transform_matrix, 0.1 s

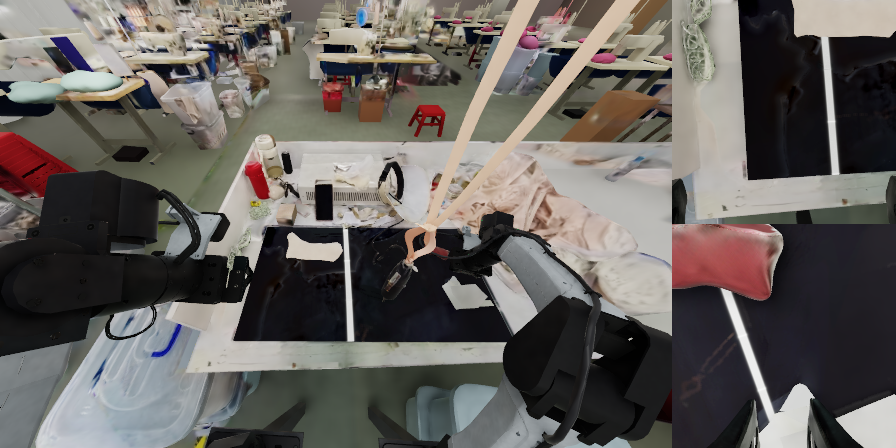R 437 -365 63, 23 -8 -97, -23 -97 2, 27. L 280 237 300, 45 1 -89, -1 -100 -1, 98. Camera 144 22 629, 63 2 -78, 5 -100 1
right matrix: 0.946 -0.235 0.225 0.437 -0.224 -0.972 -0.075 -0.365 0.237 0.021 -0.971 0.063; gripper: 0.027
left matrix: 0.892 -0.008 0.453 0.280 -0.012 -1.000 0.007 0.237 0.452 -0.012 -0.892 0.300; gripper: 0.098

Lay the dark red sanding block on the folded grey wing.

right gripper: 0.023
left matrix: 0.892 -0.008 0.452 0.280 -0.012 -1.000 0.007 0.237 0.452 -0.012 -0.892 0.301
